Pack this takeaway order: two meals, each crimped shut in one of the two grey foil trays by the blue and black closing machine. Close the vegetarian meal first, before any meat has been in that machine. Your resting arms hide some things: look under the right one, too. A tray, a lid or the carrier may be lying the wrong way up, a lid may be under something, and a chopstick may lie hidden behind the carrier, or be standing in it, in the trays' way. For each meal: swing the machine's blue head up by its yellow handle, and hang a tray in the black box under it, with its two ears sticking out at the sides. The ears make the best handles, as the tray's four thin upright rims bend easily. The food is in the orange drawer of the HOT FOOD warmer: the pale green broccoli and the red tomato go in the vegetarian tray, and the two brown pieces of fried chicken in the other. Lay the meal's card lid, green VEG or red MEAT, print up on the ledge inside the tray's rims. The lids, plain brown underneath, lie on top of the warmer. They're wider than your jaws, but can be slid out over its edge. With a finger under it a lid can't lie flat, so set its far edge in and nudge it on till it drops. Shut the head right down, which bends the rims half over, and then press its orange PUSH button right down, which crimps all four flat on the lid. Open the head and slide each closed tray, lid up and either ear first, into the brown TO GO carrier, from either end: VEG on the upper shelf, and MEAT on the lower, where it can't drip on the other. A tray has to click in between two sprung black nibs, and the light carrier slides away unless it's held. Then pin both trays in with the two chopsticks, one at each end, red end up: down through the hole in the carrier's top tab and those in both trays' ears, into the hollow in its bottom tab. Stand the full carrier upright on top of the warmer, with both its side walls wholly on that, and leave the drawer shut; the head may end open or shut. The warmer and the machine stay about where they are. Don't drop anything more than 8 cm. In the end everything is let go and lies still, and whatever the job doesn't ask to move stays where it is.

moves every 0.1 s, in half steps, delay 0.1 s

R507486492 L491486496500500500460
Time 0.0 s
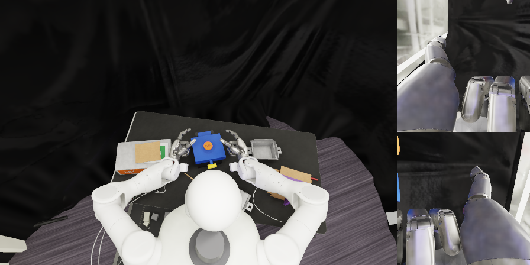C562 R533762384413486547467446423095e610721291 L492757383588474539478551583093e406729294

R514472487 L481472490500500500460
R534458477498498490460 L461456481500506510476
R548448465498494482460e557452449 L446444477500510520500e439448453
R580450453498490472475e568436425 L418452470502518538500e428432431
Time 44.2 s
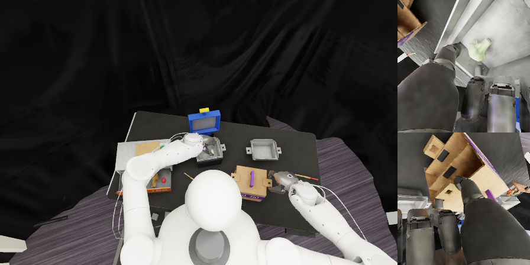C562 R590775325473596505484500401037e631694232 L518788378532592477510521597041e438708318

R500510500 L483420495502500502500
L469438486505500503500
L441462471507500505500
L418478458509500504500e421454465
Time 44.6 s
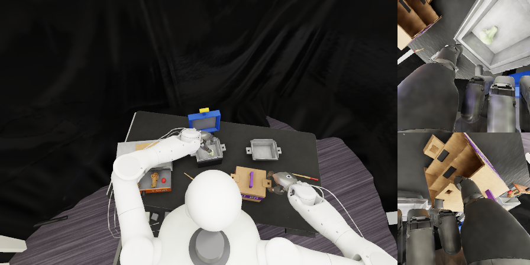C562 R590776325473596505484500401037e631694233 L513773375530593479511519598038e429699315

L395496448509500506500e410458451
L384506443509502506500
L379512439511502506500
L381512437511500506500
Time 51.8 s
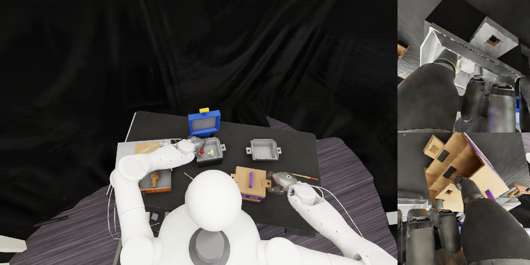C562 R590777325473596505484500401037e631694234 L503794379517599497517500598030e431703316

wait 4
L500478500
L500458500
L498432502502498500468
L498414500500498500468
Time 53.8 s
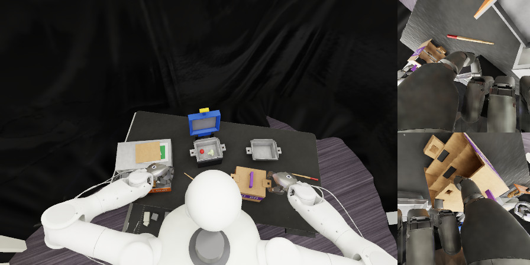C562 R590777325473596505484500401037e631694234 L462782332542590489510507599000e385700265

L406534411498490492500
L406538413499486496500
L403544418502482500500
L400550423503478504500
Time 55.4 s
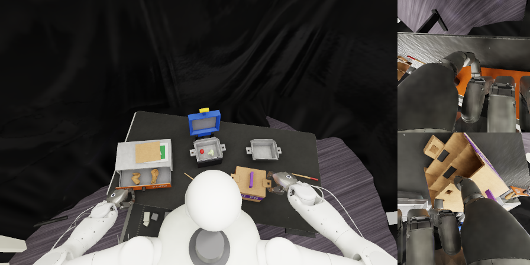C562 R590777325473596505484500401037e631694234 L411806317538592507473504596000e383706236

L495498583
L497498582
L499498562
L500498541
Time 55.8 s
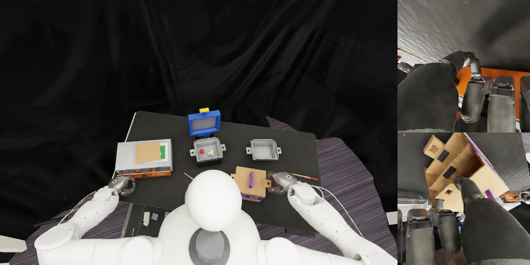C562 R590777325473596505484500401037e631694234 L409806334538592507473504596000e382705252

L498500529
L499500525
L501500514
L501500504
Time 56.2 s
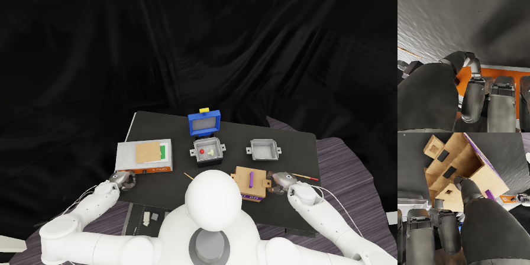C562 R590777325473596505484500401037e631694234 L409806340538592507473504596000e382705259

hold
hold
L502498481
L504498460
L502492451
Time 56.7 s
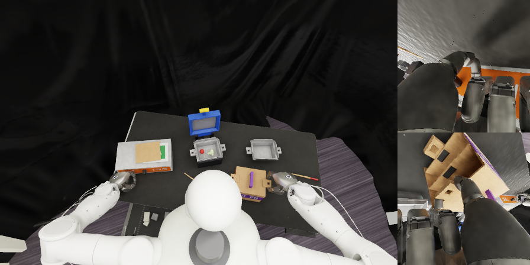C562 R590777325473596505484500401037e631694234 L410805337538592508474503596000e382705256

L503482448502498502500
L505462483505496505500
L506444517503496505500
L508424558505496505500
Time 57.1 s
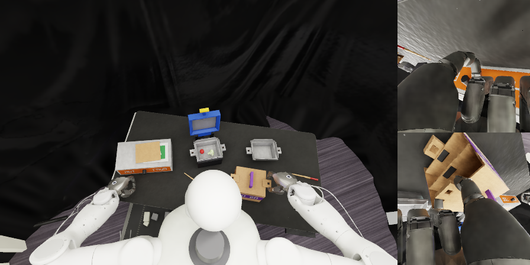C562 R590777325473596505484500401037e631694234 L411798332536593510472501596000e382706244

L507414584506496507500
L509416604504496507500
L509422612504496507500
L510438608504496507500
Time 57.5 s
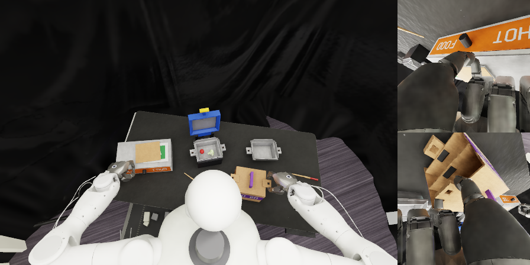C562 R590777325473596505484500401037e631694234 L413782350531594513469497595000e382705249

L509452602502496508500
L509486580499498506500
L508512560501500504500
L505534532
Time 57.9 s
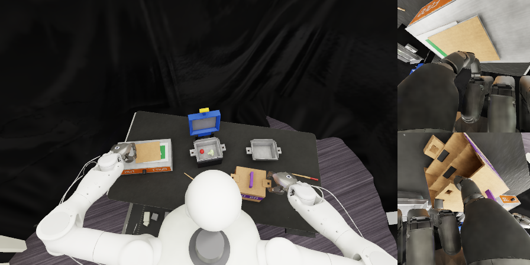C562 R590777325473596505484500401037e631694234 L414775369526595515467494594000e383701266

L503542514500500502500
L501526504
L502508500
hold
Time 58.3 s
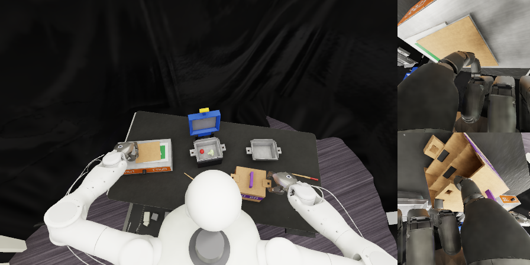C562 R590777325473596505484500401037e631694234 L414781372525596516468493594000e386700273

hold
L500516500
L500532502
L502530502
L502522500
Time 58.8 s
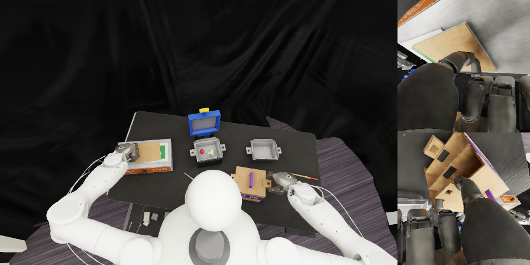C562 R590777325473596505484500401037e631694234 L414785372525596516467493594000e386701274

L500512498
L500504498
hold
hold
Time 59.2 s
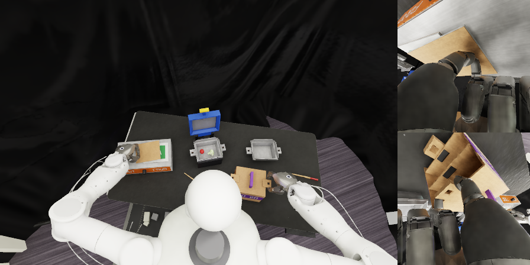C562 R590777325473596505484500401037e631694234 L415787373525595516467493594000e387702275

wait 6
L491504498
L481504496
L466504495
L458504494
L452504494
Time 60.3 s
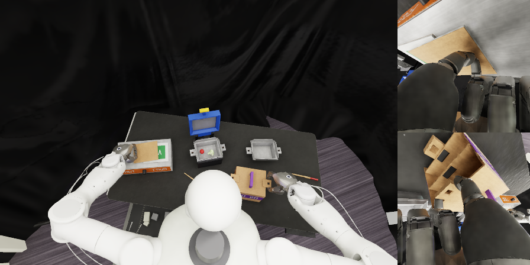C562 R590777325473596505484500401037e631694234 L410787372526595516467493594000e386702274

L447504493
L445504491
L445504493
L443504493
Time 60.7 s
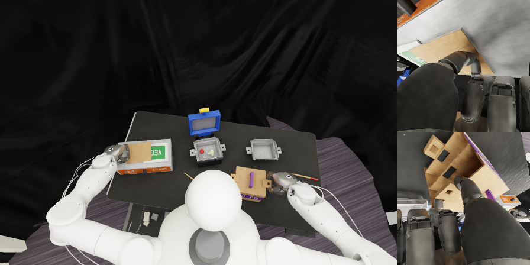C562 R590777325473596505484500401037e631694234 L399787372525595516468493594000e386702273

L445504493
L454504493
L460504494
L476504495
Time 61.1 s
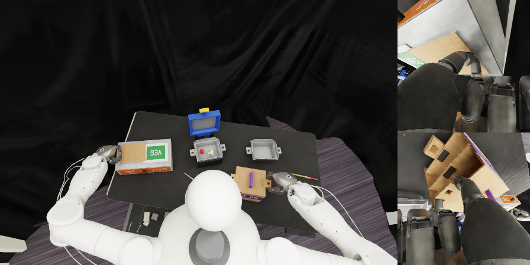C562 R590777325473596505484500401037e631694234 L389787371525595516468493594000e385703272

L493504495
L499484496
L499464496
L519460504
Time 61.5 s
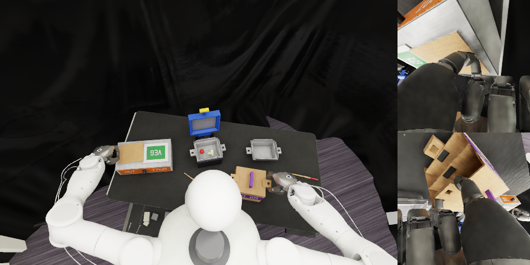C562 R590777325473596505484500401037e631694234 L387784370525596515468493594000e385702271

L542468506
L582478510
L613484511
L629492512
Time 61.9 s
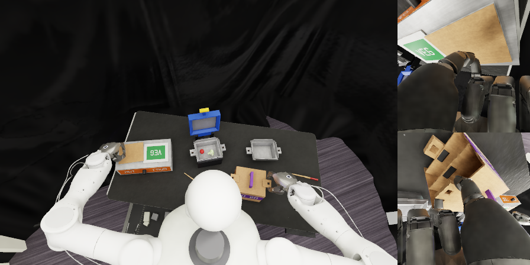C562 R590777325473596505484500401037e631694234 L400779371525596516467493594000e384701269

L634496515
L630504514
L625510513
L588518508
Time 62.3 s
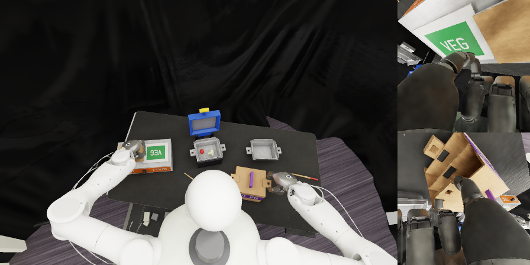C562 R590777325473596505484500401037e631694234 L428779374525596516467493594000e387699277

L554522505
L525514501
L506504501
hold
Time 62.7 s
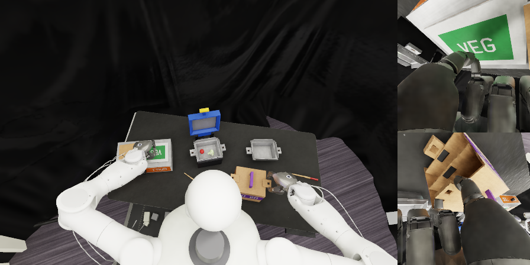C562 R590777325473596505484500401037e631694234 L438782375525596515468493594000e391700284

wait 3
L502512500
L502526500
L502528500
L500524500
